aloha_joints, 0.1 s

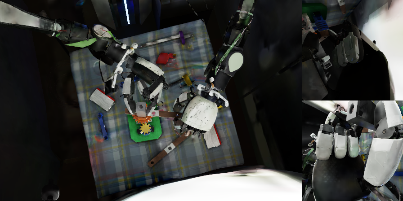R joints -26 -75 49 -133 -29 -21, 502 -44 157, 71 -23 -66, -32 -95 -2, 24, tips 39 99 71, 40 48 77, 22 77 8, 37 76 -6, 51 75 -20. L joints 23 -72 85 53 -9 -17, 529 58 94, -25 -82 -51, 96 -29 1, 16, tips 45 -89 66, 42 -45 68, 27 -70 9, 41 -69 -5, 55 -66 -17. Camera 666 -52 1104, -19 5 -98, 23 97 0
[0.406, -1.255, 1.478, 0.920, -0.165, -0.290, 0.17, 0.045, -0.089, 0.066, 0.042, -0.045, 0.068, 0.027, -0.070, 0.009, 0.041, -0.069, -0.005, 0.055, -0.066, -0.017, -0.460, -1.307, 0.852, -2.316, -0.508, -0.372, 0.25, 0.039, 0.099, 0.071, 0.040, 0.048, 0.077, 0.022, 0.077, 0.008, 0.037, 0.076, -0.006, 0.051, 0.075, -0.020]

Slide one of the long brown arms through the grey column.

[0.403, -1.269, 1.473, 0.926, -0.167, -0.299, 0.00, 0.045, -0.089, 0.066, 0.042, -0.044, 0.068, 0.027, -0.070, 0.009, 0.041, -0.069, -0.005, 0.055, -0.066, -0.017, -0.461, -1.309, 0.852, -2.309, -0.518, -0.380, 0.09, 0.039, 0.099, 0.071, 0.040, 0.048, 0.077, 0.022, 0.077, 0.008, 0.037, 0.076, -0.006, 0.051, 0.075, -0.020]
